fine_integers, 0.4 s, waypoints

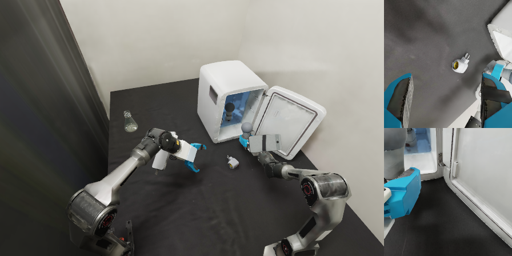R 534 -254 89, 93 7 -36, 8 -100 0, 35. L 331 15 183, 33 -44 -83, 82 -32 49, 85. Camera -130 76 869, 68 -3 -73, -2 -100 3
53419,-25407,8865,-25581,-1004,-17520,3460,33124,1492,18272,21663,13624,539,8471

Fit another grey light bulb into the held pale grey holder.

53618,-25172,9919,-25277,-1008,-17928,0,33056,1483,18316,21561,13562,591,8598
